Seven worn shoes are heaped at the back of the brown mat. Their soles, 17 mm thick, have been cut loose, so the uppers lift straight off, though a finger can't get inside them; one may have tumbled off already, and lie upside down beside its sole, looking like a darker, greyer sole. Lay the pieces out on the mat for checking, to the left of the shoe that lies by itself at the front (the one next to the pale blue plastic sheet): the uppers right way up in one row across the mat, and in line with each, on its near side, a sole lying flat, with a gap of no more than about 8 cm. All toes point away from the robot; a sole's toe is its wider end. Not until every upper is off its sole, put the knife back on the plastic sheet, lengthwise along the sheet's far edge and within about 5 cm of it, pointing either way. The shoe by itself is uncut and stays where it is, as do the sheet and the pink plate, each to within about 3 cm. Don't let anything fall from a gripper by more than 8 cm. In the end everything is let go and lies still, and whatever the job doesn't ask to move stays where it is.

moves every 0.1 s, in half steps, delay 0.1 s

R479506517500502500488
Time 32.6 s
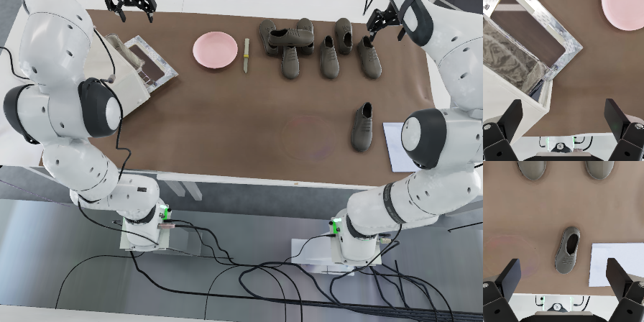C571 R615699423503599489600497500088e608640312 L412696440503600492600496493088e405641326

R460512533500504500488
R439522550504520504489
R424528565506534506500
R437524556506534506500
R437524554506538508500
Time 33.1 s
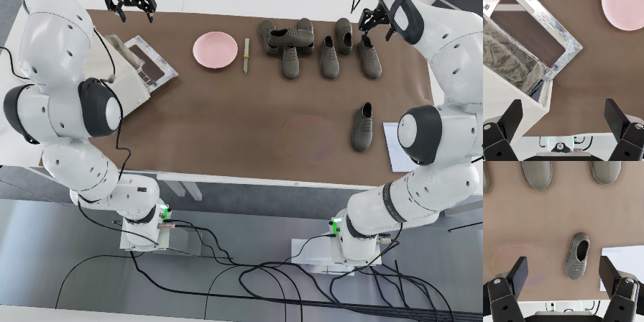C571 R607704429502600491599497489076e607642316 L412696440503600492600496493088e405641326

R433524556509542509500
R443518548509536509500
R437522550508538507500
R431524555508542507500
R439520546508536507500
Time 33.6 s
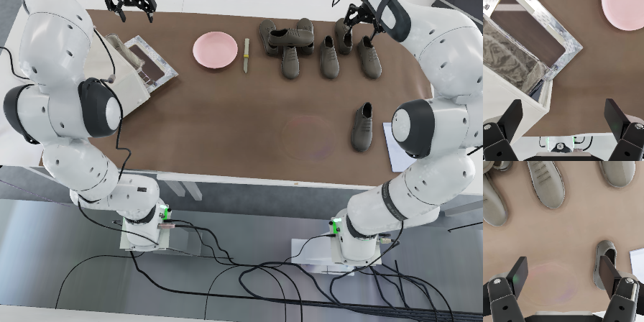C571 R597710437498600496594500466076e605644321 L412696440503600492600496493088e405641326

R435524550508538507500
R431526555511542509500
R441520546508538507500
R437524550508540507500
R431526553510542507500
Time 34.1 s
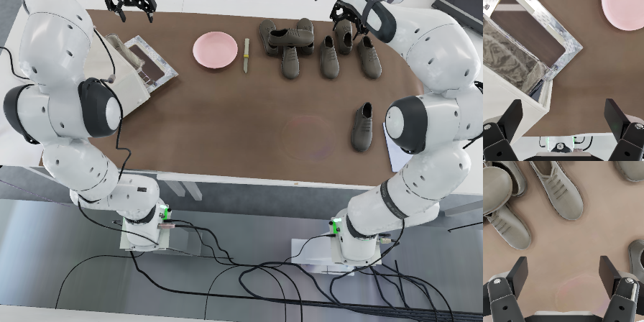C571 R587716445496600502584504445076e603646325 L412696440503600492600496493088e405641326

R441520548508536505500
R437524550508538505500
R435526556510542503500
R447520549508536503500
R443524552510538501500
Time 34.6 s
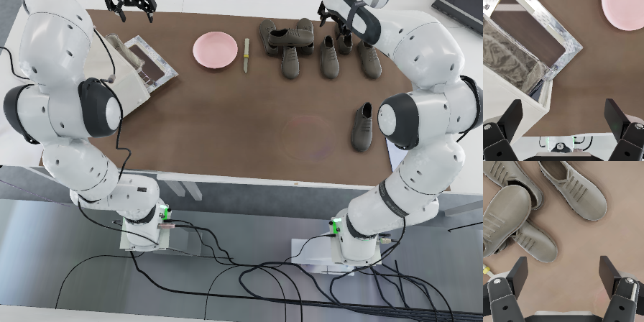C571 R576721453495599509567510427076e600648329 L412696440503600492600496493088e405641326

R444526558510542497500
R455520551510536497500
R451524555510538495500
R448526561512542493500
R459520555510536493500
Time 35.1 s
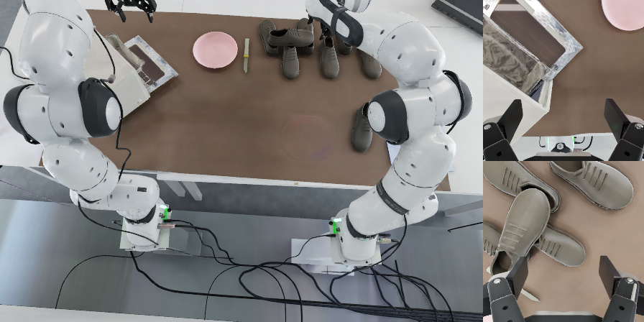C571 R566727460498599514548514413076e596652335 L412696440503600492600496493088e405641326

R454524559510538493500
R450526565512542493500
R462518559510536493500
R454524563511538491500
R454524563511538491500
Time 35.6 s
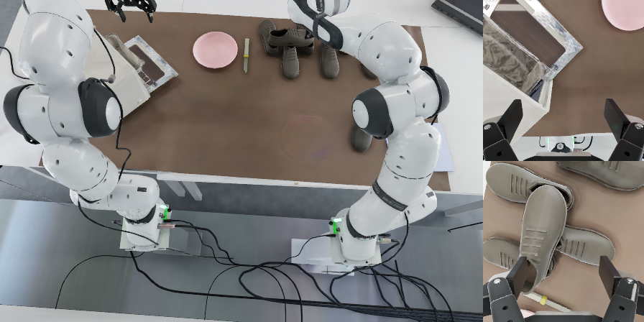C571 R556733468503598518527517405076e590659342 L412696440503600492600496493088e405641326

R460520557509536491500
R463522550507526492500
R471518546505520492500
R478514539504514494500
R484510535504512494500
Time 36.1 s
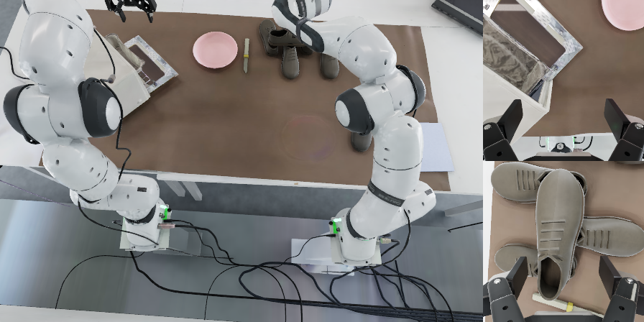C571 R548739475508598520512519403076e584668349 L412696440503600492600496493088e405641326

R488506531504510494500
R490504527504508494500
R489502523504508494500
R491502521504508494500
R491502521504508494500
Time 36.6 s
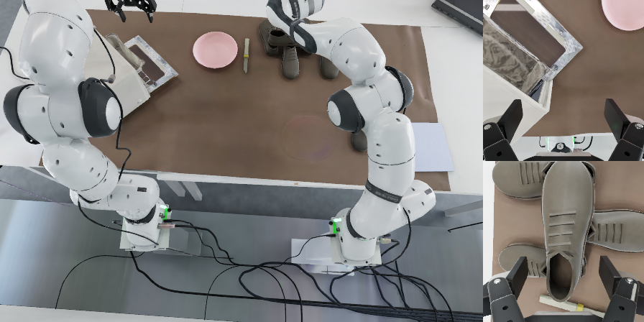C571 R545741478509597521509520402076e581675352 L412696440503600492600496493088e405641326

R493502518504506494500
R497498516502506494500
R501496512502504494500
R503492510502504494500
R505492510504504496500
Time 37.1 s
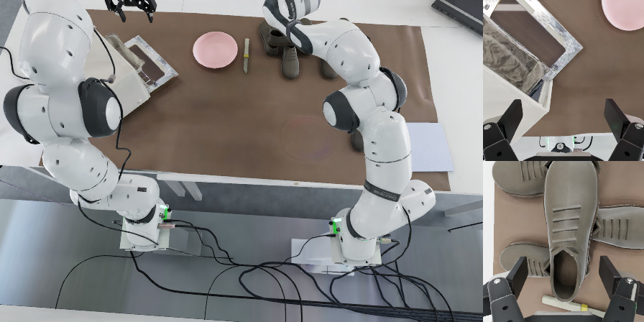C571 R544743480510597520508519402076e580678354 L412696440503600492600496493088e405641326

R505492508504504496500
R504492506504504496500
R502494506
R500496502
R500500502
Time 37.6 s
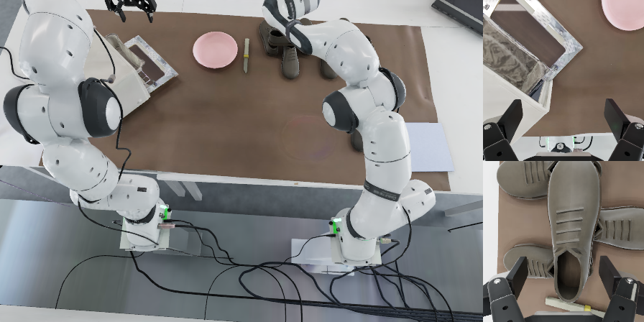C571 R544741481512597522507521402076e580679354 L412696440503600492600496493088e405641326

hold
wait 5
R500506498
R502512498
R502530498
R502544498
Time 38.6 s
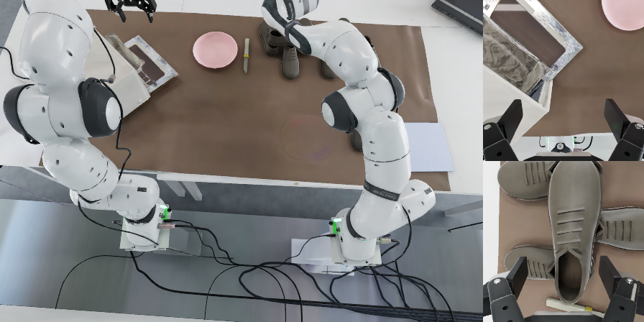C571 R544742481513597521507521402076e580680355 L412696440503600492600496493088e405641326

R500552500
R502550500
R502542498
R502532496
R502526494
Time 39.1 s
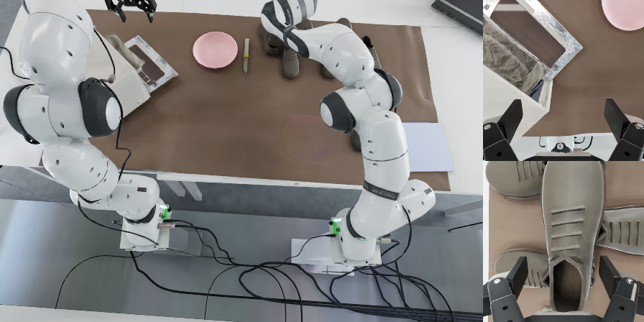C571 R544750481513597521507520402076e579681356 L412696440503600492600496493088e405641326

R502522494
R502522494
R502524494
R502520494
R502514494
